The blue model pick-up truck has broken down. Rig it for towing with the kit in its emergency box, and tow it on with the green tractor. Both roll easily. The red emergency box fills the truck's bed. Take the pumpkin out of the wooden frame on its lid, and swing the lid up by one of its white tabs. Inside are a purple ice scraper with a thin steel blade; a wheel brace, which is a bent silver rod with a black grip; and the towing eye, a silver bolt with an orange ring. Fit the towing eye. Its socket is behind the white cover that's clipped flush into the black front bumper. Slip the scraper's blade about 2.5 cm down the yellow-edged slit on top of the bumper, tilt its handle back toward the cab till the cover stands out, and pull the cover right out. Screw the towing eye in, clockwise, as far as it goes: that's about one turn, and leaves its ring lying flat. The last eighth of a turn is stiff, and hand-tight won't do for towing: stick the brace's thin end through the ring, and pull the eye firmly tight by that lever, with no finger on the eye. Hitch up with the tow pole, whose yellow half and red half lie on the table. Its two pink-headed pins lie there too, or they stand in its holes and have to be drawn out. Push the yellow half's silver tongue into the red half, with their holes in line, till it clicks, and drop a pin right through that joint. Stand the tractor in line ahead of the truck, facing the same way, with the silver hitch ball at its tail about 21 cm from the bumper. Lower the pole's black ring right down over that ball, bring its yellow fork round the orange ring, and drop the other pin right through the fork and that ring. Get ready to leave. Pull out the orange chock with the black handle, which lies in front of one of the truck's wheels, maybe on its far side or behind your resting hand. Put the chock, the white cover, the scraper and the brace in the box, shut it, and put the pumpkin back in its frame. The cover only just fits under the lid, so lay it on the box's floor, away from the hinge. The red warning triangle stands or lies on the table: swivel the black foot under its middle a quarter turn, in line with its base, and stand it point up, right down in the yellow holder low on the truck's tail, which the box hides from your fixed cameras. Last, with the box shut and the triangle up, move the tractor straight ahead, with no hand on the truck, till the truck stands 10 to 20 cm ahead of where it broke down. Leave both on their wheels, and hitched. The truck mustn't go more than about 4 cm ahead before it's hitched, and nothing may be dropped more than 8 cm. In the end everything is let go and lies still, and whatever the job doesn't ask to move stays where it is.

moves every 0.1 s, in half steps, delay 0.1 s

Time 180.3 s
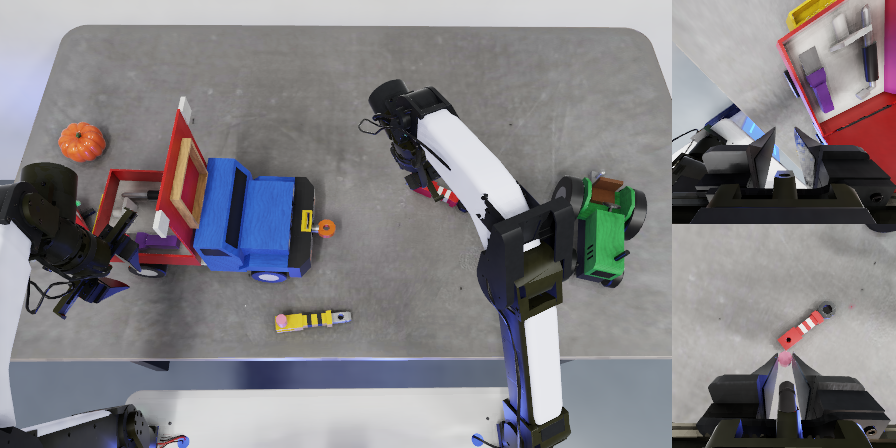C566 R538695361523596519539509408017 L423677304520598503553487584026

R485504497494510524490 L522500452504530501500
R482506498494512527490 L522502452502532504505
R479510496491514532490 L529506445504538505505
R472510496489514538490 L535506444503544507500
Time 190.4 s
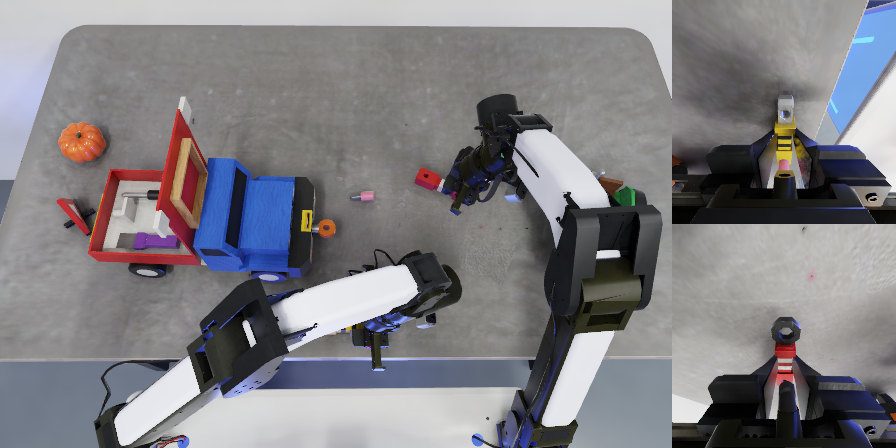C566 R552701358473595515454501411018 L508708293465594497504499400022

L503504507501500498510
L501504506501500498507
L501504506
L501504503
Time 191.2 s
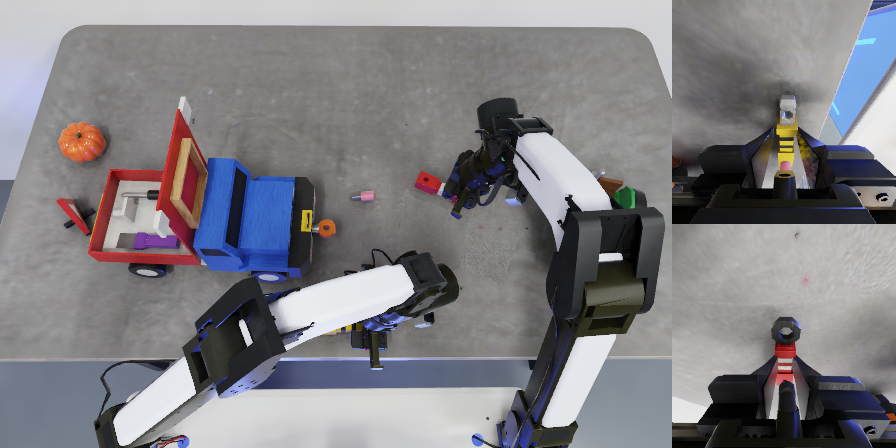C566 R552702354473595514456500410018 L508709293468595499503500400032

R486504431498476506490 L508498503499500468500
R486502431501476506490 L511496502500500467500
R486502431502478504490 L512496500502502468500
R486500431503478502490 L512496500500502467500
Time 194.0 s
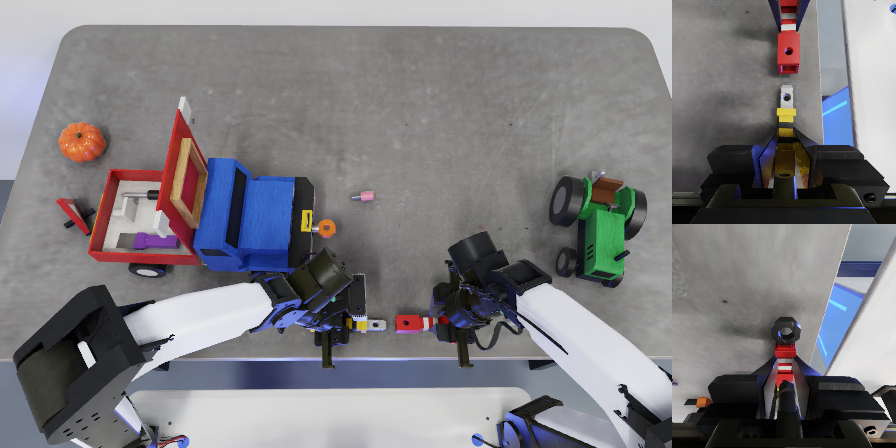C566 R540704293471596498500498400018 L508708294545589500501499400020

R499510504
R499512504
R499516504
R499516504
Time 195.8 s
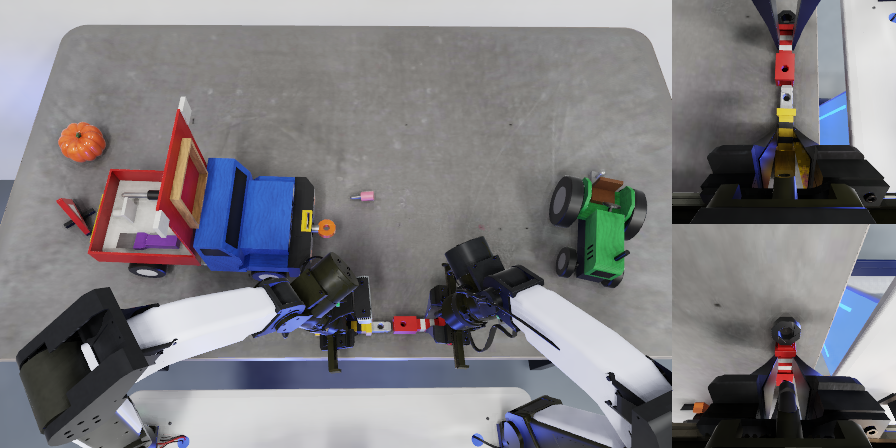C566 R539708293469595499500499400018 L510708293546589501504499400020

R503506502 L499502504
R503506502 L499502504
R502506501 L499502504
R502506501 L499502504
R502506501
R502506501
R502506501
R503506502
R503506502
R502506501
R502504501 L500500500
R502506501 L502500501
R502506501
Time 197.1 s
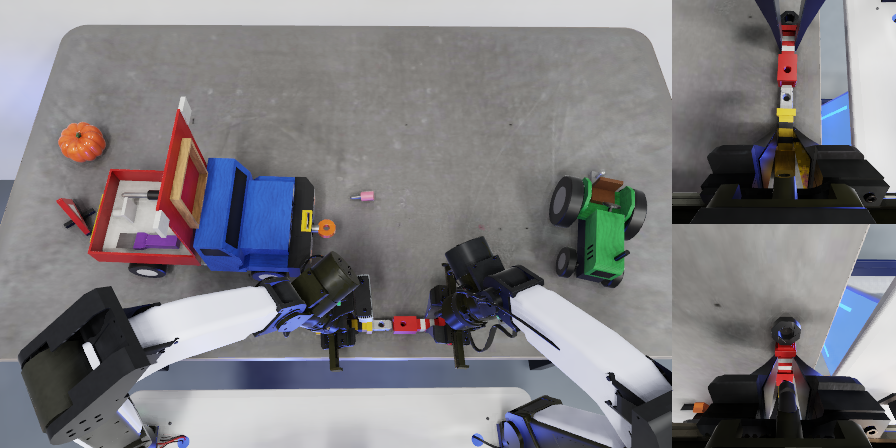C566 R539708293469595499500499400018 L510708293546589502505499400020

R503506502
R503506502 L507500500
R502506501 L513500499
R502504501 L516500498
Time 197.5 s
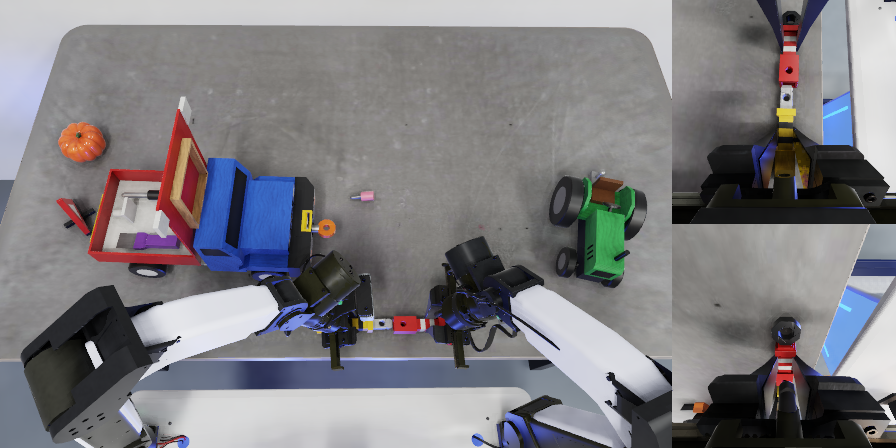C566 R539708293469595499500499400018 L511708294546589502505499400020

R502506501 L517500497
R502506501 L517498497
R503506502 L517498497
R504506501 L516498498502504494490
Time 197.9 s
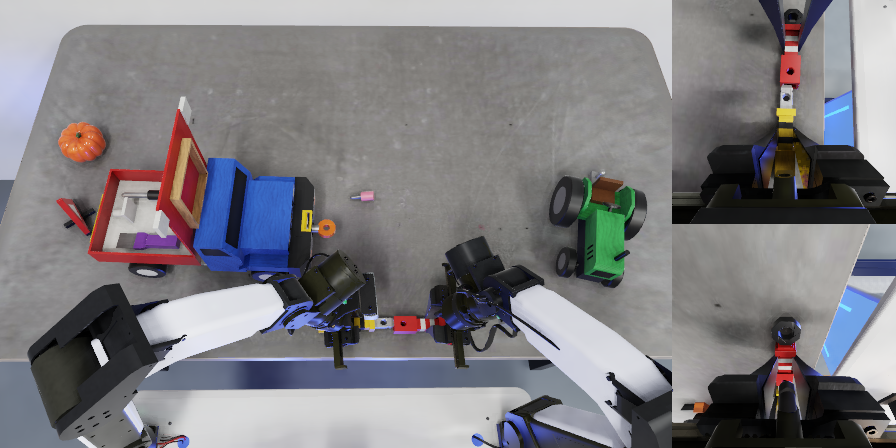C566 R539708294469595499500499400018 L511708294544590502506499400020

R502506501 L514498497502504494490
R502506501 L515498495502504494490
R502506501 L517498497502504494490
R503506499 L515498495502504494490
R502506501 L515498495502504494490
R502506501 L515498495502504494490
R502506501 L515498495501504496490
R502506501 L517498497501504496490
R503506499 L515498495499504494490
R502506501 L515498495502504494490
R502506501 L515498495502504494490
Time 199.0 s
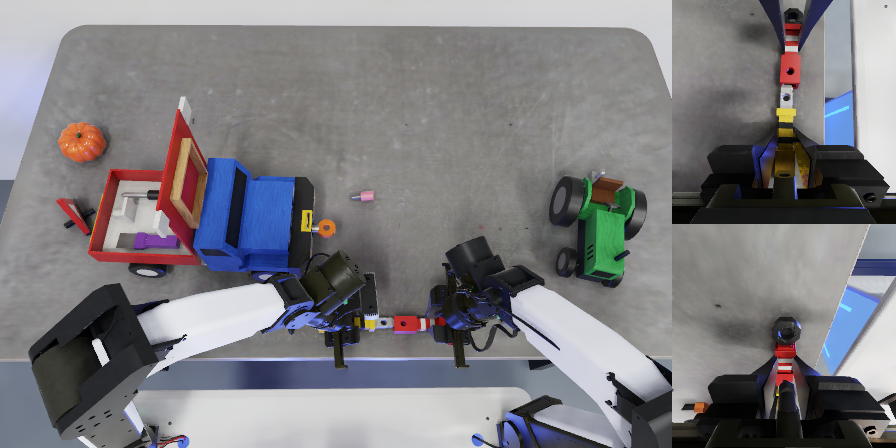C566 R539708294469595499500499400018 L511708294544590502506499400020

R502506501 L507498497
R502506501 L499498497501502496490
R503506499 L495496497
R502506501 L491498496498502499490
R502506501 L485498497499500502490
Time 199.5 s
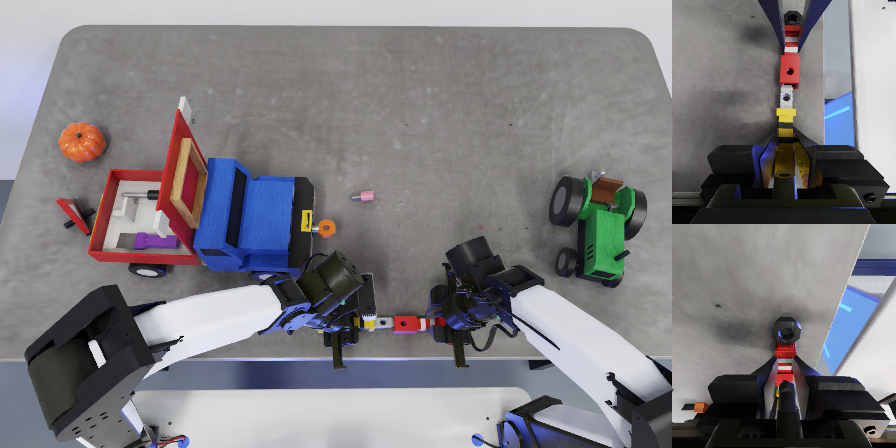C566 R539708294469595499500499400018 L511708294545589503506500400020

R502506501 L483498496
R502506501 L486498496498502503490
R502506501 L493496496
R502506501 L496498495
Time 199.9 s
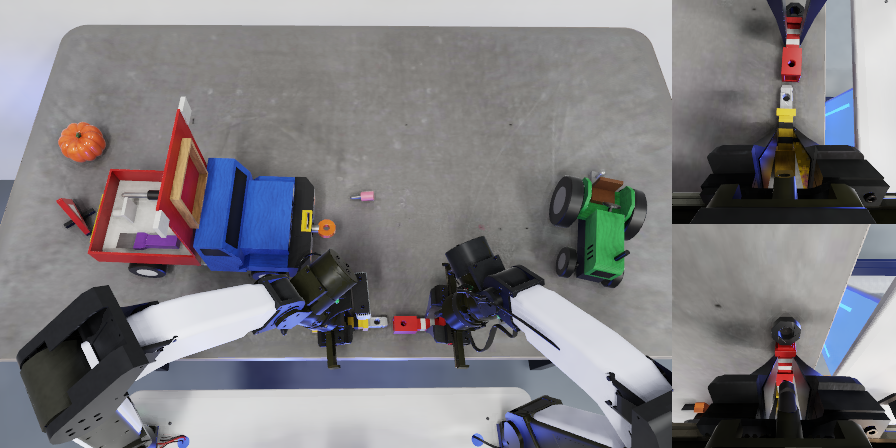C566 R539708294469595499500499400018 L508708294544590502507499400020

R502506501 L498498496
R503506499 L499498497
R502506501 L499498497
R502506501 L498498496
R503506499 L501498496
R503506499 L501498496
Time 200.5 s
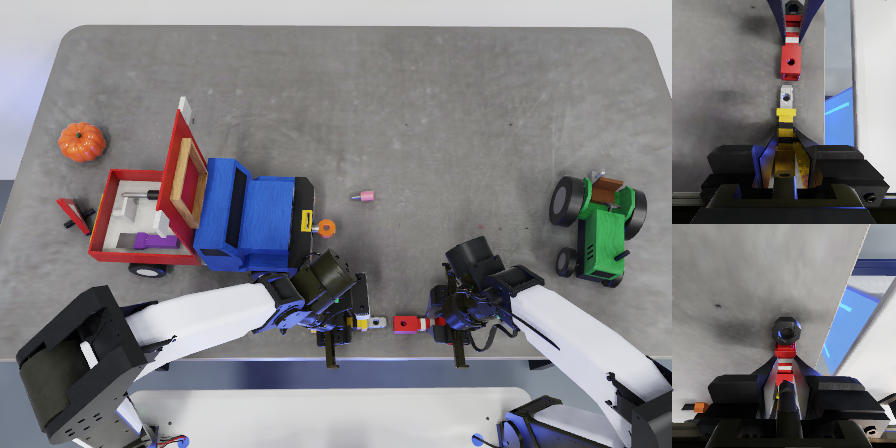C566 R539708294469595499500499400018 L508708294543590502506499400020

R502506501
R502506501
R502506501
R503506499
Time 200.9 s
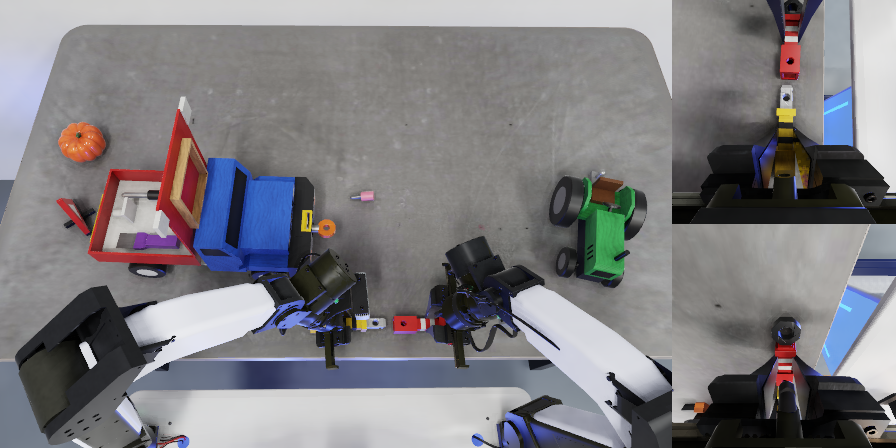C566 R539708294469595499500499400018 L508708294543590501506499400020

R503506499
R502506501 L507500500502502497490
R502506501 L513500499503502495490
R503506499 L516500498502504494490
R502506501 L510502499
R502506501 L504502501
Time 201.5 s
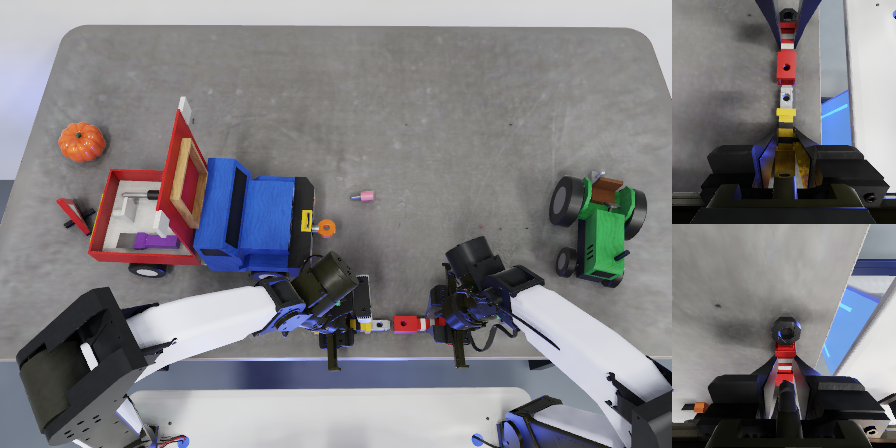C566 R539708294469595499500499400018 L510708293545589501504499400020

R502506501
R502504501
R502504501
R503506499
R503506499
R502506501
R502506501
R503506499
R503506499
R502506501
R502506501
R503506499 L501500503
R502506501 L502500504502502501490
R502506501 L502500504
R503506499
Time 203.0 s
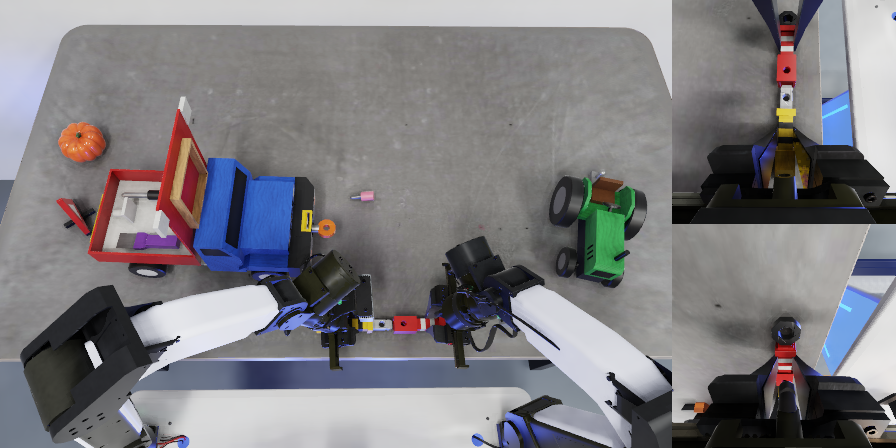C566 R539708294469595499500499400018 L511708294546589501503500400020

R502506501 L504502501
R502506501 L510502499
R502504501 L506502499
R503506499 L506502499
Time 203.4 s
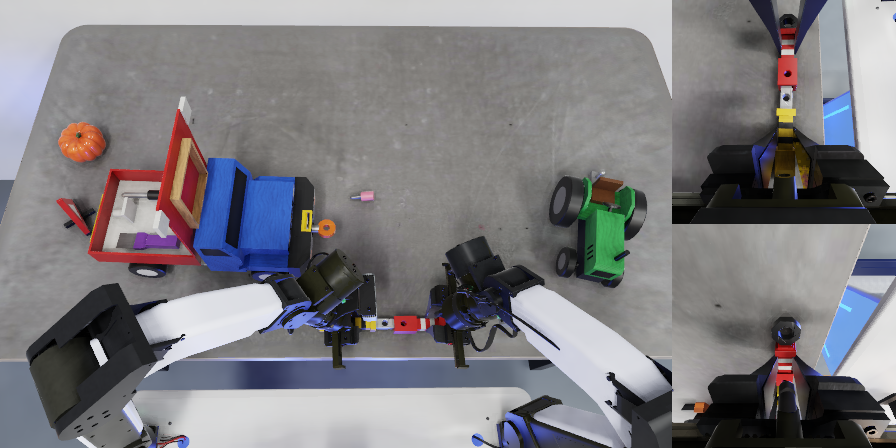C566 R539708294469595499500499400018 L512708294546589501502500400020

R503506499 L510502499
R502506501 L508502498
R503506499 L504500501
R503504499
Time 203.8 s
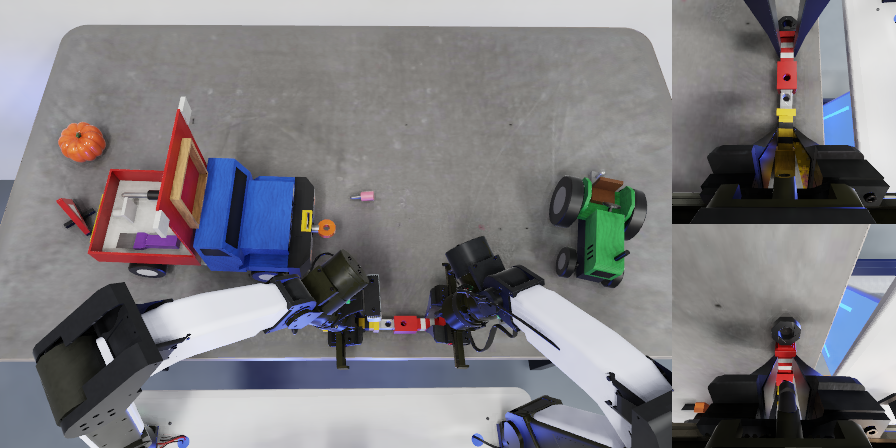C566 R539708294469595499500499400018 L513708294546589501502500400020

R502506501
R503506499
R503506499
R503506499
R502506501
R503506499
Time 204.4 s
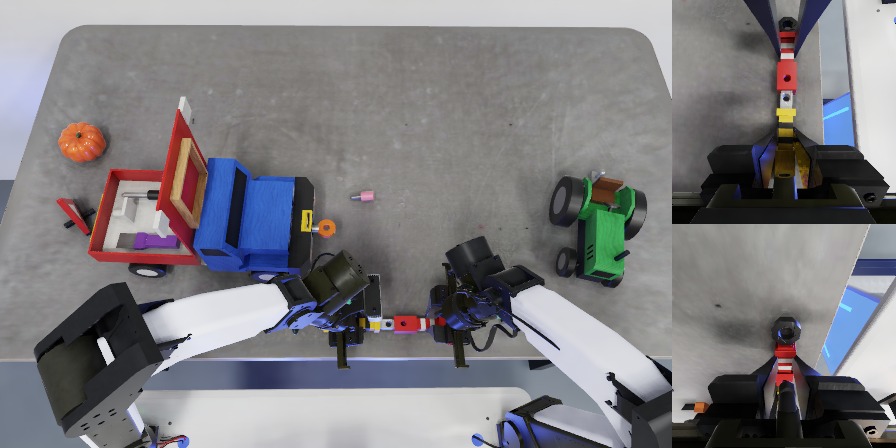C566 R539708294469595499500499400018 L514708294546589501502500400020

R503506499
R502506501
R502504501
R503506499
R503506499
R503506499 L513500499
R503506499 L526500500
R503506499 L519500500
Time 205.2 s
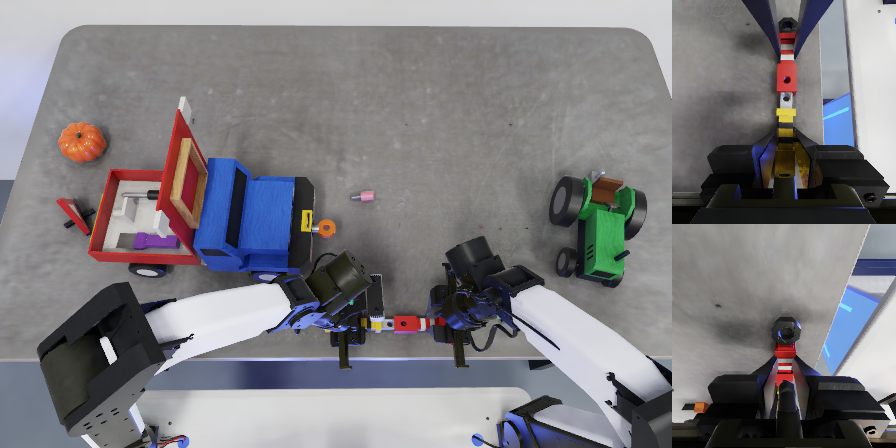C566 R539708294469595499500499400018 L515708294545589501502500400020

R503506499 L516500501
R503506499 L519502500
R503506499 L521502502
R503506499 L512500500
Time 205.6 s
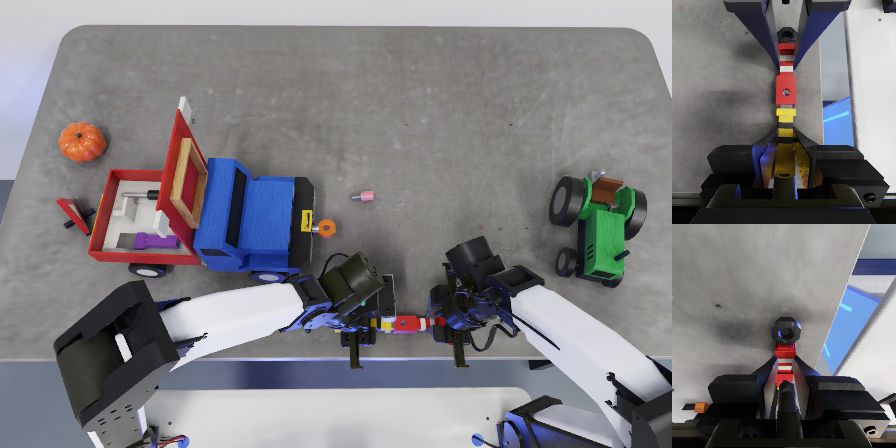C566 R539708294469595499500499400018 L519708294545589501502500400020

R503504499 L512500500
R503506499 L515500503
R503506499 L518500502
R503506499 L525500502
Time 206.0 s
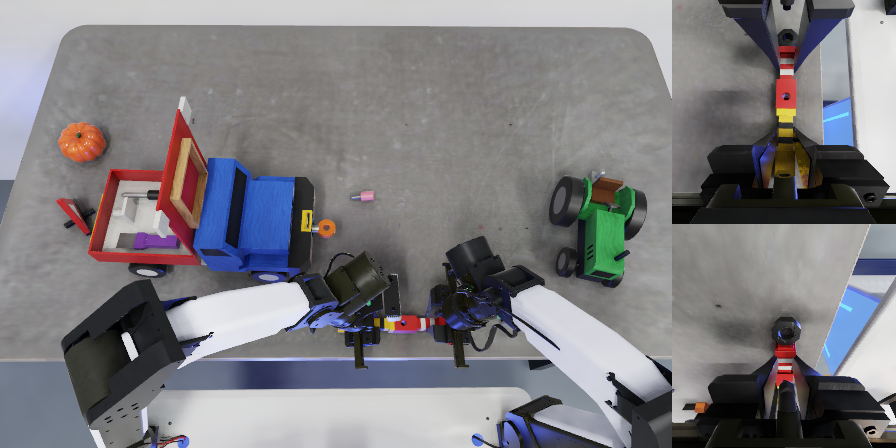C566 R540708294469595499500499400018 L520708294544590501503499400020

R503506499 L527500503
R501506498 L525498502503500492490
R501504498 L525498502504500491490
R501506498 L525498502502500489490
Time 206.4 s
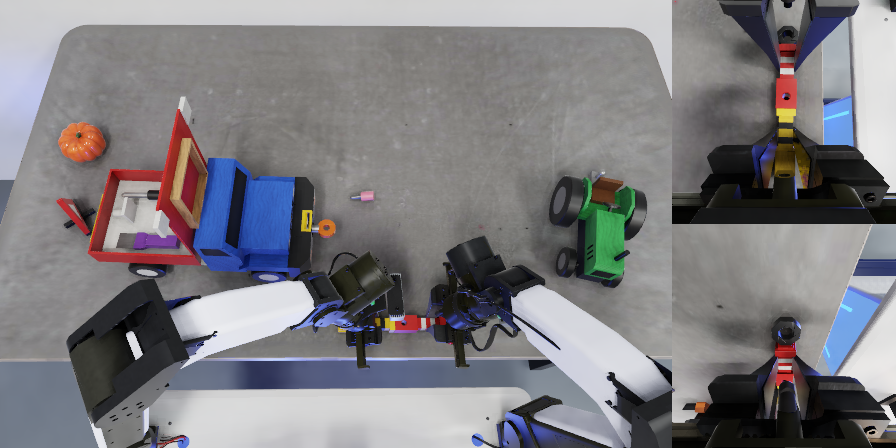C566 R540708294469595499500499400018 L520708294541591501503499400020

R501506498 L525498502502502489490
R501504498 L525498502502502489490
R501506498 L525498502502502489490
R501506498 L525498502502502489490
R501504498 L525498502502502489490
R501504498 L525498502502502489490
R501506498 L525498502502502489490
R501506498 L525498502502502489490
R501504498 L525498502502502489490
R501506498 L525498502502502489490
R501506498 L525498502502502489490
R501506498 L525498502502502489490
R501502498 L513498502502502489490
R500500500 L502498501502502489490
L502500501501502491515
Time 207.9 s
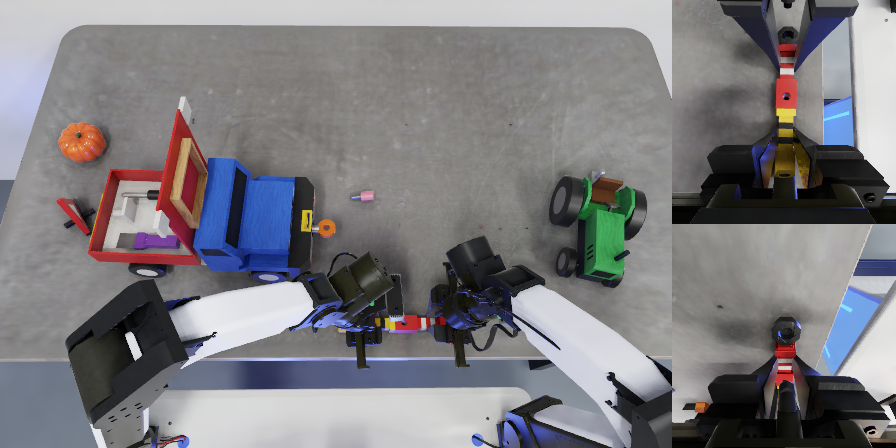C566 R540708294470595499500499400018 L520708294543590502504500400020

L503500499501502496515
L503500499499502497512
hold
hold
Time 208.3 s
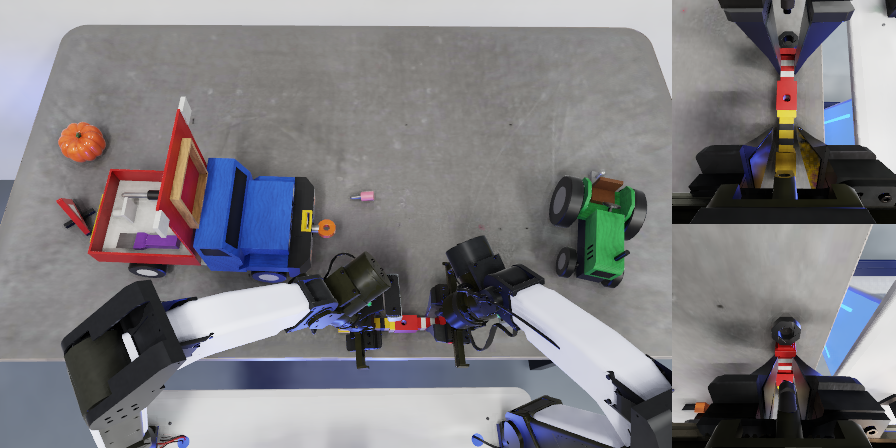C566 R540708294470595499500499400018 L520708294545589502504500400034

hold
hold
R501500498500500500517
R501500498500500500517
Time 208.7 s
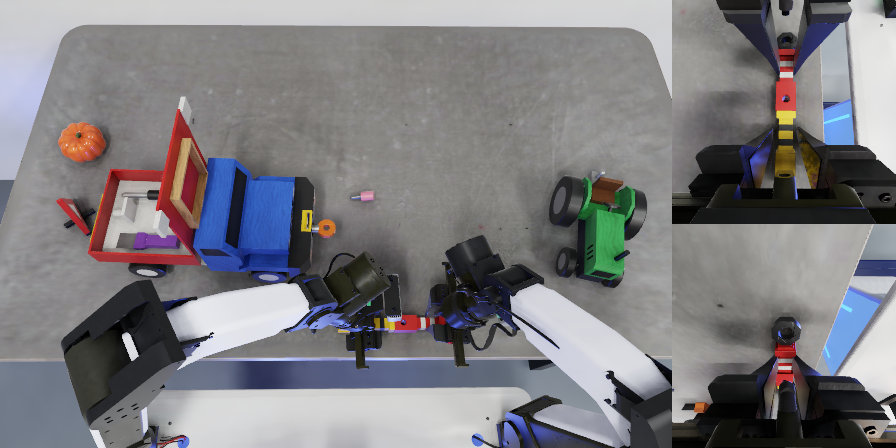C566 R540708294470595499500499400019 L521708294545589501503500400034

R500500500499500502513
R494496501
R494494501
R494494501
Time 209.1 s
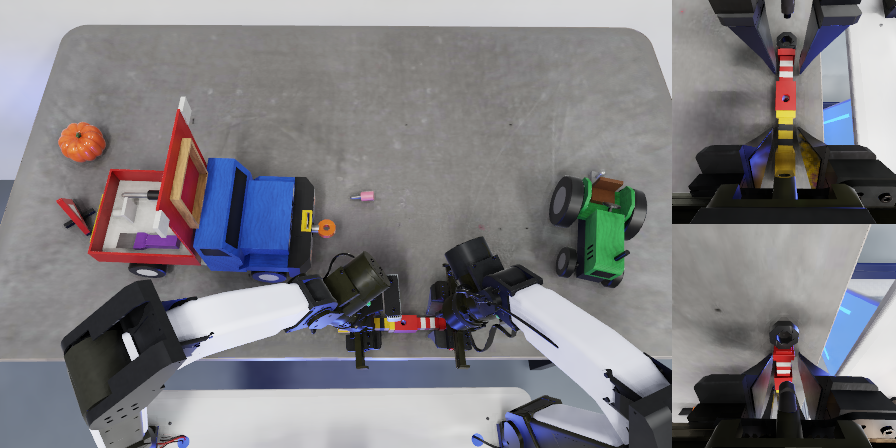C566 R540709294471596499500499400033 L521708294546589501503500400034

R497496501
R504476501
R512456500
R518446498
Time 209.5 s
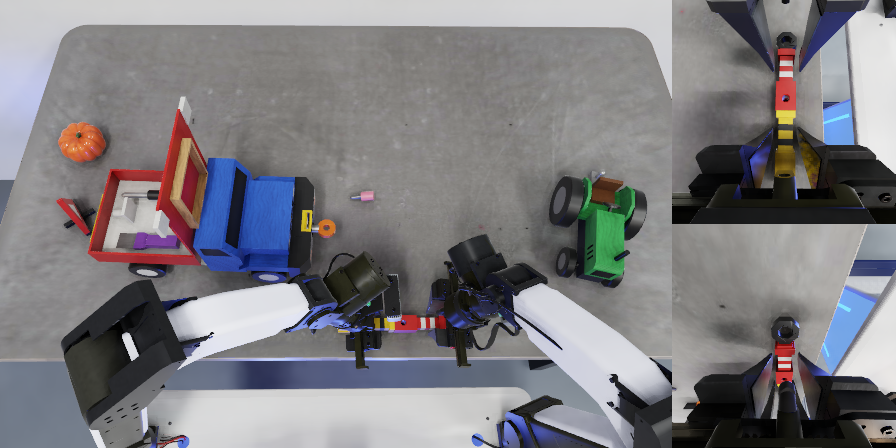C566 R540706294470595499500499400033 L520708294546589501503500400034

R520448494
R536460507498484496505
R553470521499468494505
R561476528502458494506 L489480498
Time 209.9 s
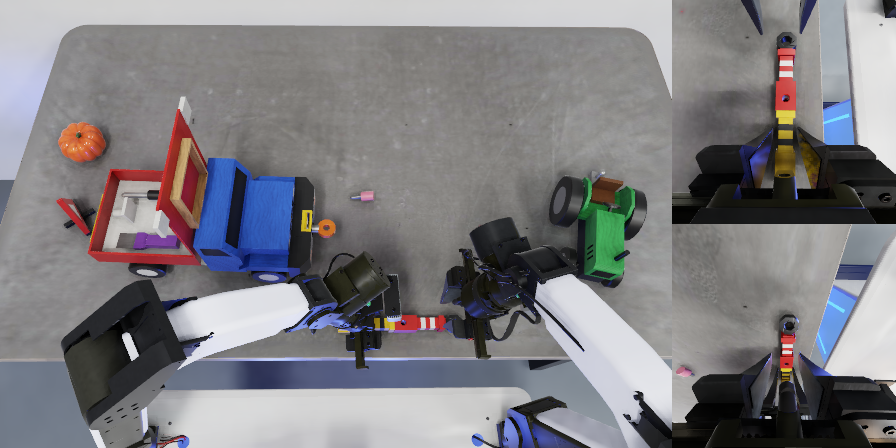C566 R546696296470595498504499400037 L520708294546589501503500400034

R561476528504454493500 L479462498
R541484515503466495500 L484468499
R542484516505468496505 L481470497
R553480525508466496505 L476462496
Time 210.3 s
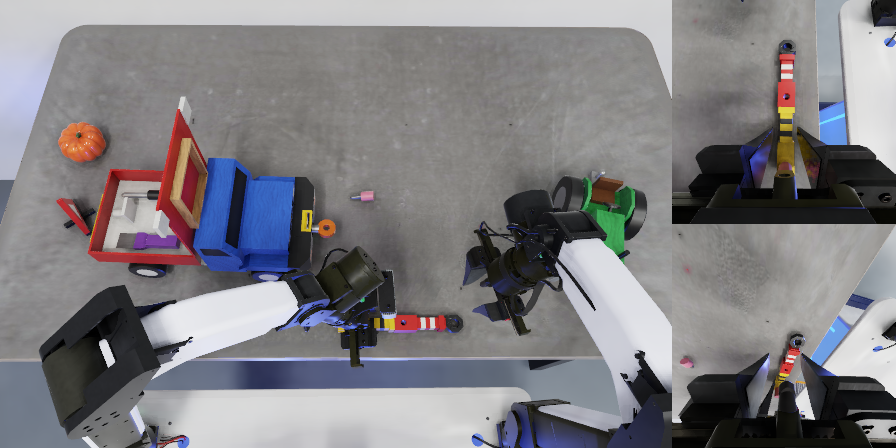C566 R555692302473596494526501403042 L518703294546589502503500400034

R543484521506472494500 L482466498
R545484520506470494505 L491472499502486494500
R555480526508466496505 L499468502504474486500
R546486521506472494500 L503470507506476487500
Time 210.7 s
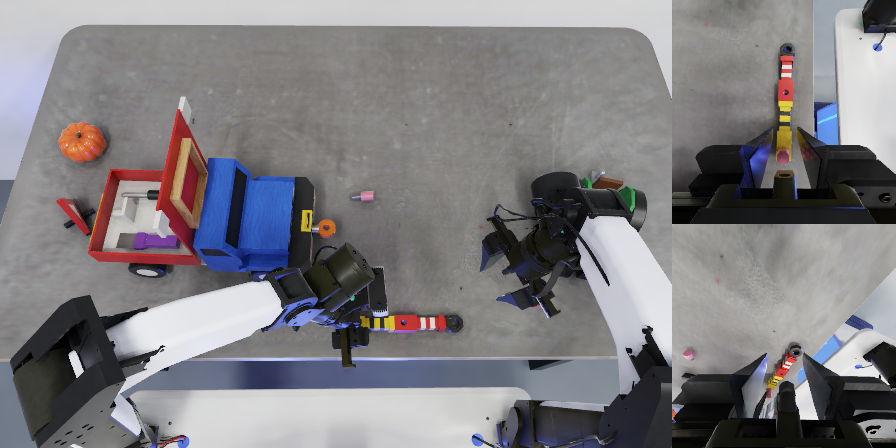C566 R564688307476597494542505409048 L515697293548588504507500400034

R546488518506470494505 L488474507507474486500
R556482525506466494500 L471474505507468483500
R548486522506472494500 L477476506504474486500
R546488521504470493500 L466486501505472484500
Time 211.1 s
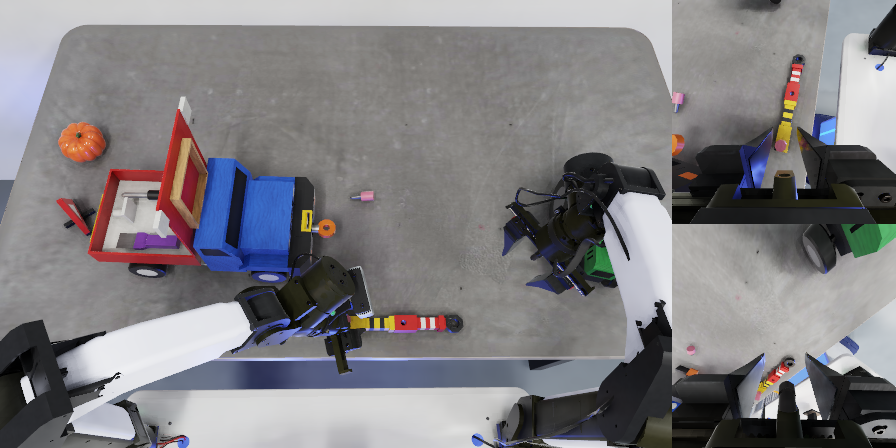C566 R574685312479598495557508418054 L511693293554583515523502403034

R557486526504466493500 L442500493505468482500
R550490523504472493500 L454498496504474483500
R549490520504470493508 L472496499505474482500
R557486526504466493508 L473502497506468480500
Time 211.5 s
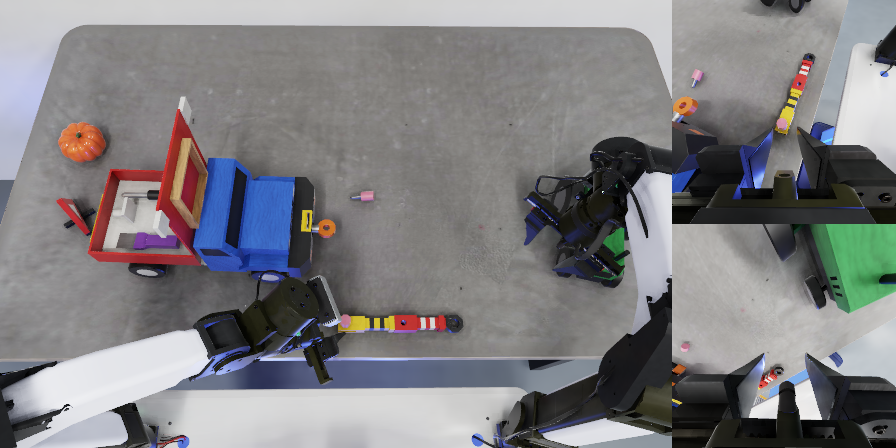C566 R583682316484599495571508430056 L502693291559577525538501408034

R551490521504472493500 L479502498505472484500
R550494518503470492505 L494492506504484491500
R557492526503466492500 L502488508503492495500
R554494523503472492500 L501492506
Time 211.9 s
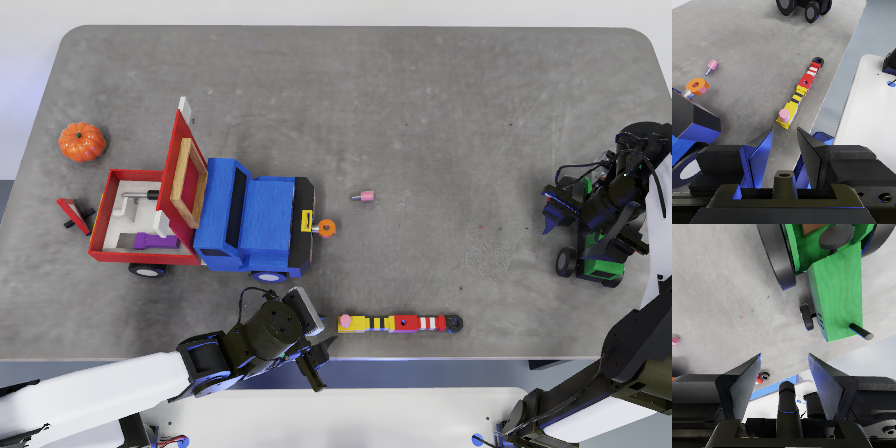C566 R593680321488599495583507444064 L499694290560572533549499413034

R554494523502472494505 L501494506
R557492526502470494505 L501494506
R557494526503472492500 L501494506
R547496519504476493505 L501494503
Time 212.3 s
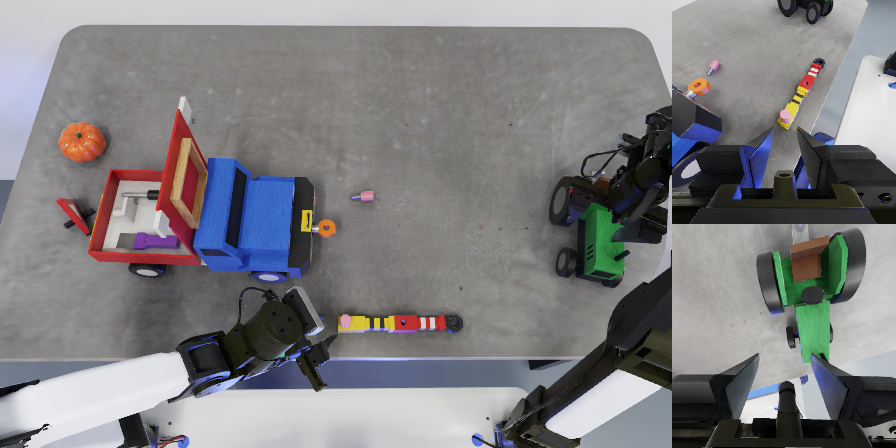C566 R604678326494600496591504459070 L499694291560572534550500413034

R538498518503482495505 L502496501
R532500516502486497500
R526500512501488498500
R519500510501490498500
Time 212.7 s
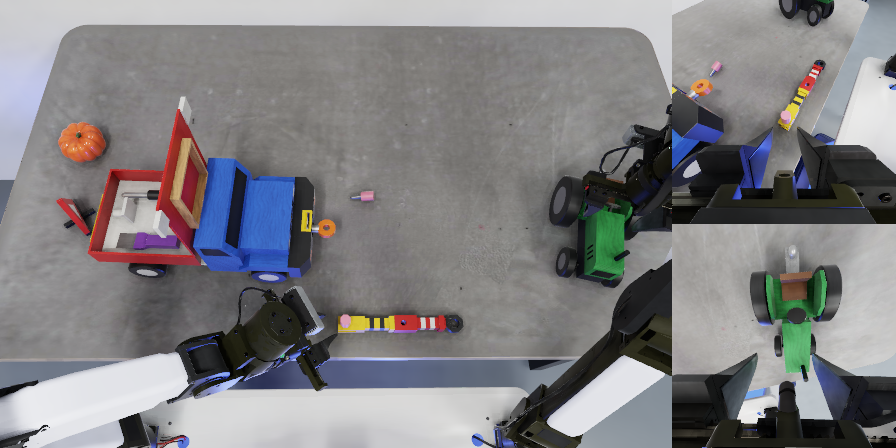C566 R612677329497600498595502469074 L499693291560572535550500414034

R518502509501492498500
R515502510501492498500
R516502508501492498500
R515502510503492499500
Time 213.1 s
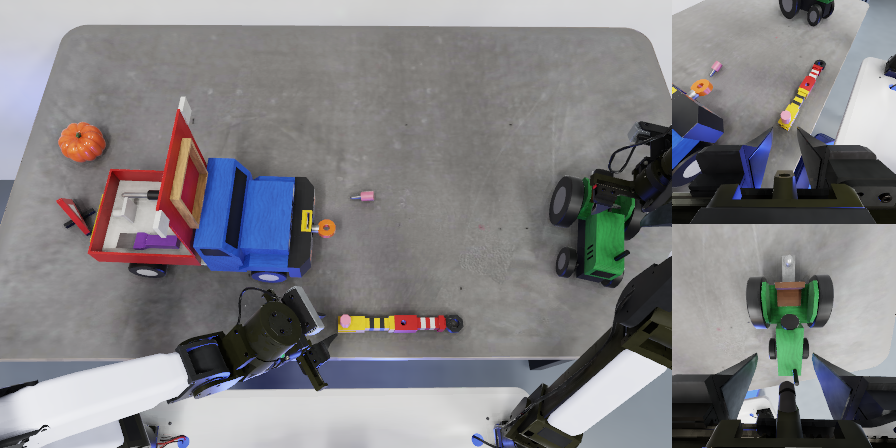C566 R615677330498600498596501473074 L499693291560572535550500414034

R513502509503494499500
R507502507
R504504505
R501504506
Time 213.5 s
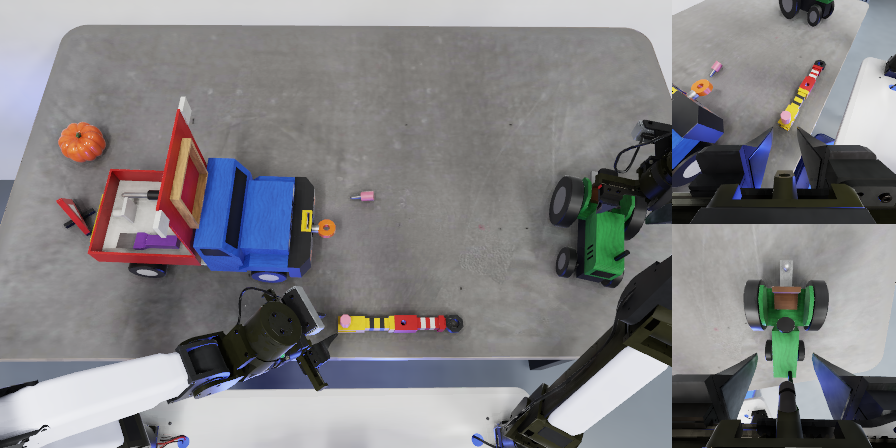C566 R617677331499600499597501476074 L499693291560572535550500414034

R501504506
R501504506
R501504506
R502502504
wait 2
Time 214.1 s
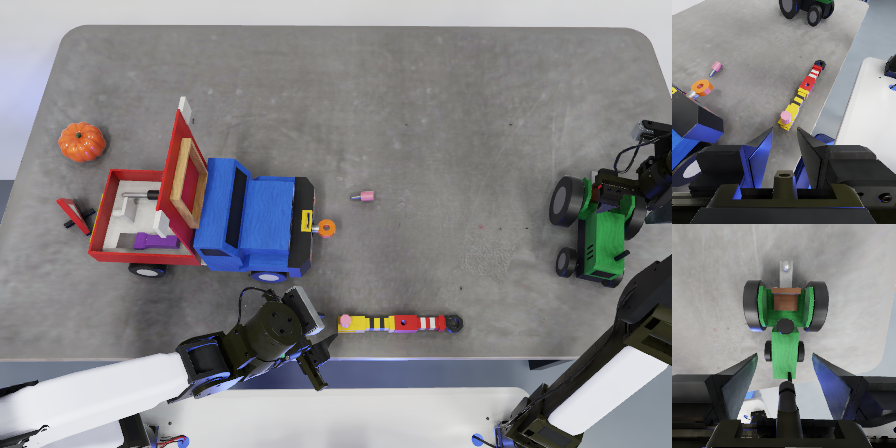C566 R617677331499600499597501476074 L499693291560572535550500414034

hold
R499524502 L516512508
R499548502503500499500 L531526515
R499554502 L532528516
R501546506505500496500 L526520515
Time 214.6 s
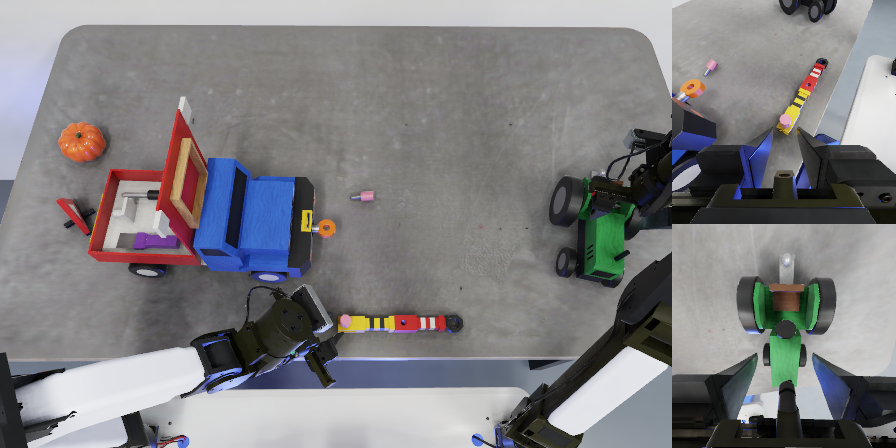C566 R617684331499600499597501477074 L502697292560572535550500414034

R501542506 L523518513
R501542506 L520520513
R502524504 L512512508
R501508503 L504502505
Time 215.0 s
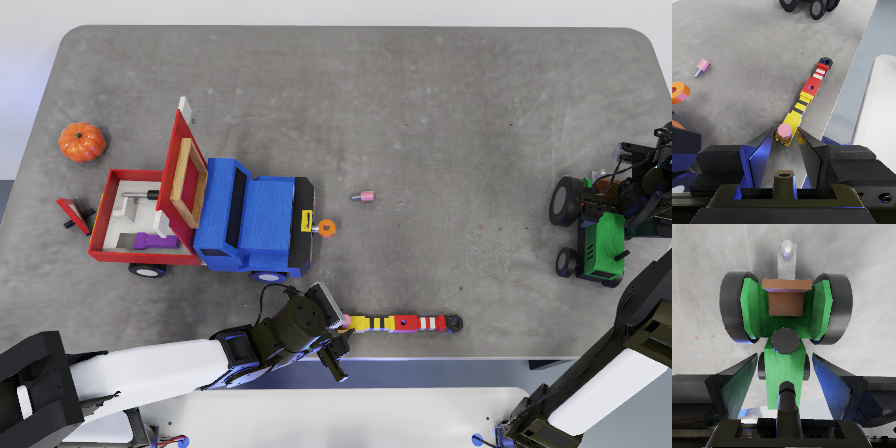C566 R617692331500600501597501477074 L507701295560572535550500414034

R500502500500502500460 L500500500499500497466
R499502497500502500460 L500502500498500499466
R498502499500502500460 L498502499500500500481
R498502499498500499460 L497504498499500502483
